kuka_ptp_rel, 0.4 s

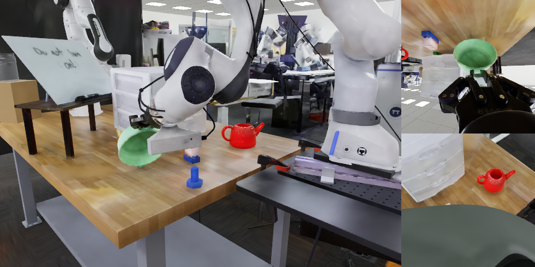R joints 42 33 28 -121 -92 104 146, 398 452 169, 88 -22 -42, 24 97 0, 33. Camera -297 891 367, 70 -66 -27, -69 -73 0

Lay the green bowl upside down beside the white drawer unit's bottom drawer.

PTP_REL {A1 -3.43, A2 0.47, A3 2.71, A4 -0.45, A5 5.91, A6 10.10, A7 -2.48}
GRIP(0.0)
